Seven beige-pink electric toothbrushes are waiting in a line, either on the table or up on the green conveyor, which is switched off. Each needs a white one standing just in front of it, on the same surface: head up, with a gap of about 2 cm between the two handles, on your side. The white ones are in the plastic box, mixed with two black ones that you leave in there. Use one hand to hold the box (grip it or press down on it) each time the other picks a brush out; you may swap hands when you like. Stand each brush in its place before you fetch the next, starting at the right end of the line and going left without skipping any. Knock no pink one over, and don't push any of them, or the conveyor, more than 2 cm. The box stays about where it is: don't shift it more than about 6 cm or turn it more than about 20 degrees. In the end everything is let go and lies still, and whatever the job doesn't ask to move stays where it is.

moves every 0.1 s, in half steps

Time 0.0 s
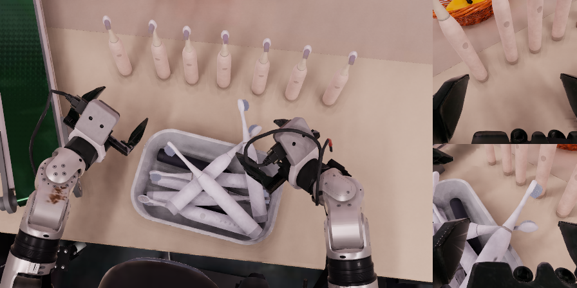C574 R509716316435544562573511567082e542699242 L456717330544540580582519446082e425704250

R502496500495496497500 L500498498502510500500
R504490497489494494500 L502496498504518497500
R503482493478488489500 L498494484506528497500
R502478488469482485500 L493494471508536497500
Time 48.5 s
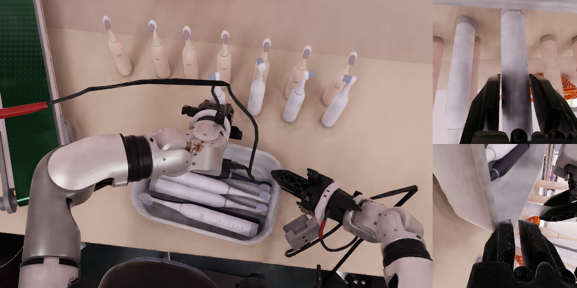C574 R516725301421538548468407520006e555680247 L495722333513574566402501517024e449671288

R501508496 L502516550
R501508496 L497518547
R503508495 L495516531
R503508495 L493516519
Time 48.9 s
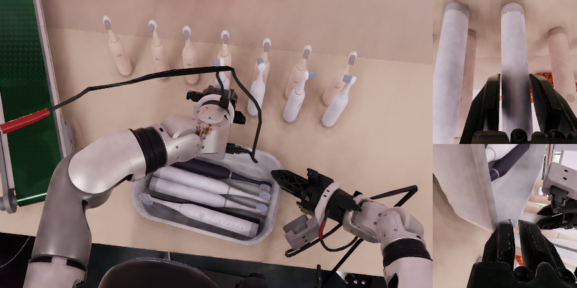C574 R516725301421538548468407520006e555680247 L496725339512574567401501517024e454672287

R501508496 L493514507
R501508496 L494514501
R503508495 L494512499500502502519
R501508496 L496510499500500502519
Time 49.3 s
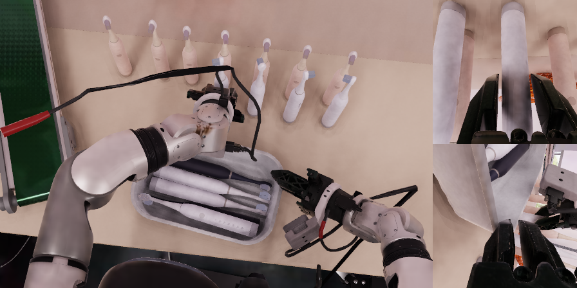C574 R516725301421538548468407520006e555680247 L496725340513573567402501517033e454672287

R501508496 L496508499500500502515
R503508495 L494510499
R503508495 L493510497
R501508496 L496506499
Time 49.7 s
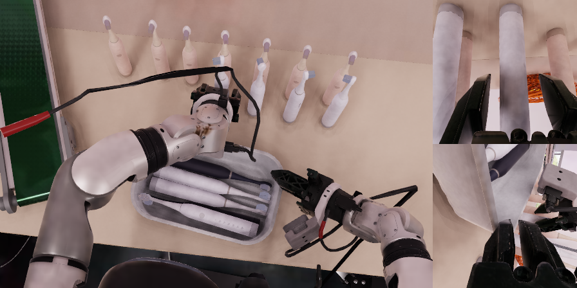C574 R516725301421538548468407520006e555680247 L495726340512573567401500517041e454672287

R503508495 L498504498
R503508495 L497500494496498499500
R503508495 L498498488491496497500
R501508496 L499494478483488493500
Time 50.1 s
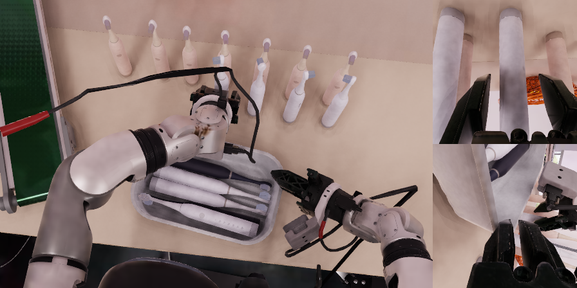C574 R516725301421538548468407520006e555680247 L495726339512575565401501516041e453672287

R503508495 L497488470476482488500
R503508495 L498482458471476482500
R503508495 L499478452467474481500
R503508495 L501476443464474479500
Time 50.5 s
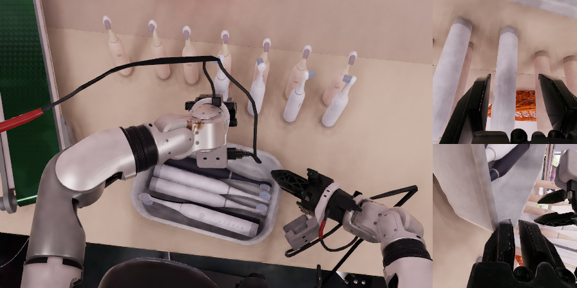C574 R516725301421538548468407520006e555680247 L493724332509584553401510500041e450671288

R503508495 L499476439462474480500
R503508495 L496476436462472480500
R503508495 L496478432462472480500
R503508495 L494476432462472480500
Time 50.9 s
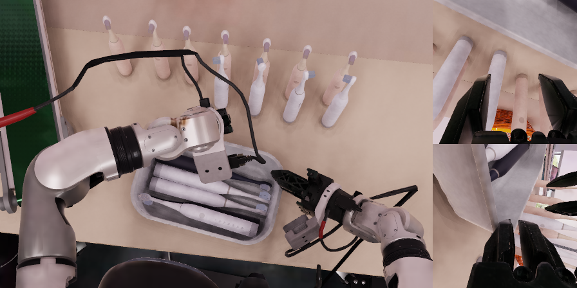C574 R516725301421538548468407520006e555680247 L490721321509593536404517479041e444670288

R503508495 L492476432462472480500
R501508496 L490476435463472481500
R503508495 L488478437465472481500
R503508495 L487480441465472481494
